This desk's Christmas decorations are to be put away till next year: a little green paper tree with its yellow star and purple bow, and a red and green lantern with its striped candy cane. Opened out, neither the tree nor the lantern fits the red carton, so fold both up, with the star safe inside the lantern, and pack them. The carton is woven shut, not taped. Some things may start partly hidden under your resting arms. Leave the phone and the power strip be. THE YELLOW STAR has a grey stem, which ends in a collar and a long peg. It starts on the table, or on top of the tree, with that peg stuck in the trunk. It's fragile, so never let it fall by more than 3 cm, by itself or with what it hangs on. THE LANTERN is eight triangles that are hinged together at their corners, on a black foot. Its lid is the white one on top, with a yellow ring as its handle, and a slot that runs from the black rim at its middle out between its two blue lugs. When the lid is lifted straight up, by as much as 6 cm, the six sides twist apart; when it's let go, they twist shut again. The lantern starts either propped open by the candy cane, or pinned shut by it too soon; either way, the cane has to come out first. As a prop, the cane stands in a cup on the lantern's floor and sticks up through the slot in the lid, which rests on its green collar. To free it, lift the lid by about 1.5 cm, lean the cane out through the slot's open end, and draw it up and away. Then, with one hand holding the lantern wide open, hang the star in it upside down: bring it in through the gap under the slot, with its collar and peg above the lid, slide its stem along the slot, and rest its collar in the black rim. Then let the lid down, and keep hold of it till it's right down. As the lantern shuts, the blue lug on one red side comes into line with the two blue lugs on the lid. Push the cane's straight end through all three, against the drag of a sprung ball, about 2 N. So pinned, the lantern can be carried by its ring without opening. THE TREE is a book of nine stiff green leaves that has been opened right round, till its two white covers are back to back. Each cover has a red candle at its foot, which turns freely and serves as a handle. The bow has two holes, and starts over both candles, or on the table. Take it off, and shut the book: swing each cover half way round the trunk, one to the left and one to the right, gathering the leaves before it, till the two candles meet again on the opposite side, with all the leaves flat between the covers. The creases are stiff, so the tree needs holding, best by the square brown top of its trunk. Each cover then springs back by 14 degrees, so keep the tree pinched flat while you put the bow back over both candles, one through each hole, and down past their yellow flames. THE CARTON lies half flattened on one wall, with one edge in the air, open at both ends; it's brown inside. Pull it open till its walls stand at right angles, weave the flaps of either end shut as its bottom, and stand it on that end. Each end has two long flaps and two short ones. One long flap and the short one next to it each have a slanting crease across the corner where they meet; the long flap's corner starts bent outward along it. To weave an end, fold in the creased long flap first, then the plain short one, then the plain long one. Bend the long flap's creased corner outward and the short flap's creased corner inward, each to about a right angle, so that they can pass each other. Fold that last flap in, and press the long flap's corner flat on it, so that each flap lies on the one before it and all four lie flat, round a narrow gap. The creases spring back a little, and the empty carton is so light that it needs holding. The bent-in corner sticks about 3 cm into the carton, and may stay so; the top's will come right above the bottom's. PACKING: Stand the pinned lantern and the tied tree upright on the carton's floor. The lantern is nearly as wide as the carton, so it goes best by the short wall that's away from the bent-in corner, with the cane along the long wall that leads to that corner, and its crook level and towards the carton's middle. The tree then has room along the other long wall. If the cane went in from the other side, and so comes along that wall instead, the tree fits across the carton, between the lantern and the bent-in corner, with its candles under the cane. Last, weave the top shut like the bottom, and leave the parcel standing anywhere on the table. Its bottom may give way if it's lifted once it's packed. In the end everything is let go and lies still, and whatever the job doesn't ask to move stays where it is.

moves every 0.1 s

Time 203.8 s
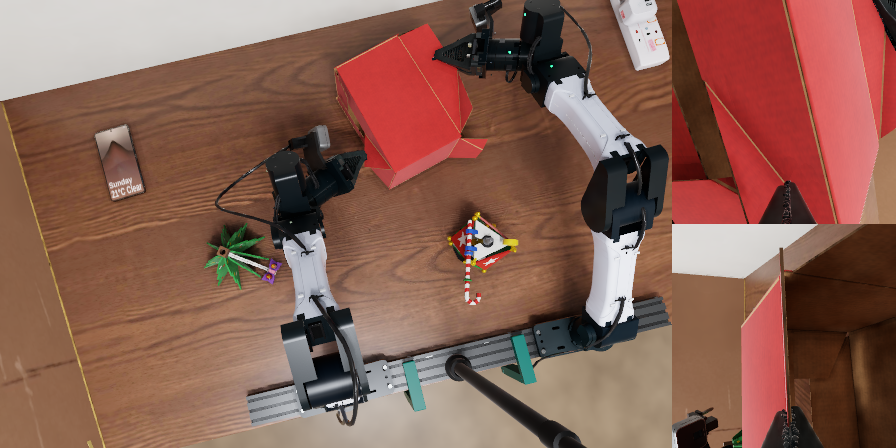C582 R548719364406530513532593516003 L514725314570534563546411498000

L502490502
L502490502
L502491502
L502492502
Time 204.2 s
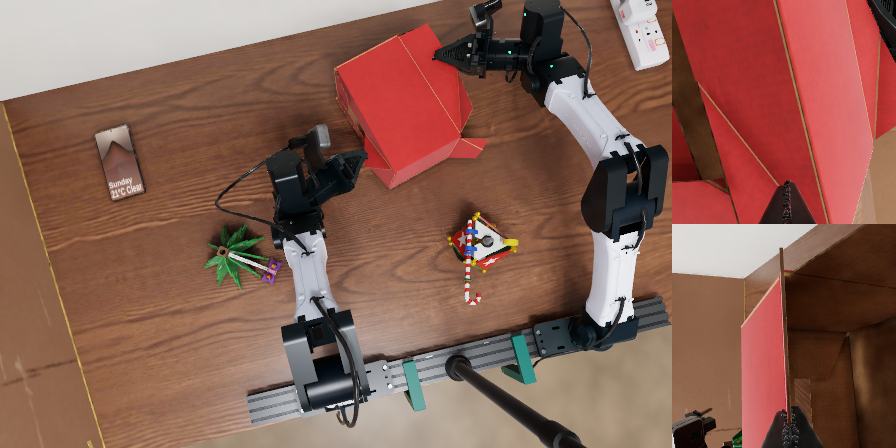C582 R548719364406530513532593516003 L514724314570534563545411498000

L502494501
L501495501
L501495501
L500496501
L501496501
L501496501
L501496501
L500496501
L501496501
L501496501
L501496501
L500496501
L500496501
L500496501
L503506499
L506515497500501500500
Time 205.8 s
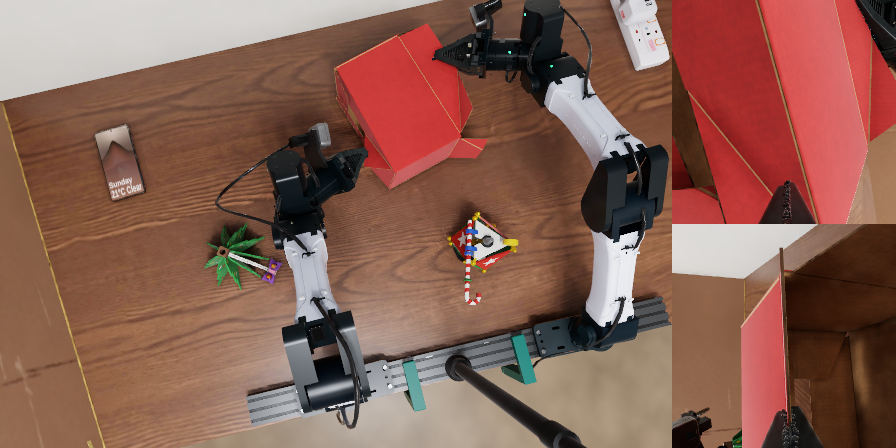C582 R548719364406530513532593516003 L515722315569532565546411494000

L507524491497501499500
L506533486494501498500
L505535486494500499500
L506536486494500499500
